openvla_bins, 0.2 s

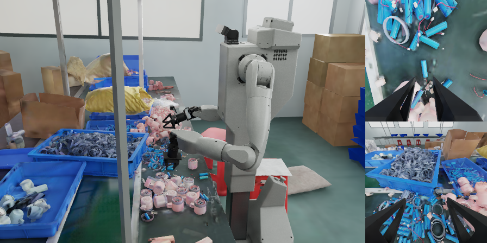R -120 17 2118, -93 37 3, -11 -34 94, 89. L -72 269 1857, -15 86 49, 98 7 17, 38. Camera 947, 0 -94 -34

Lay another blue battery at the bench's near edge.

128 128 128 128 128 128 252 128 132 130 128 128 128 111
